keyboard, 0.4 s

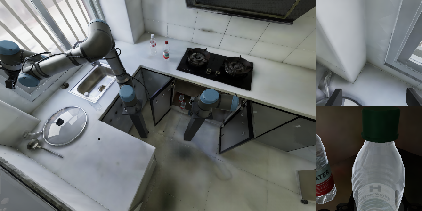R 457 1573 1034, -32 43 84, 93 0 36, 55. L -949 597 546, -64 77 -7, -10 0 99, 88. Camera 1698, -3 86 51, 100 4 0

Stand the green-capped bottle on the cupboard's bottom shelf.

R> f3 x40
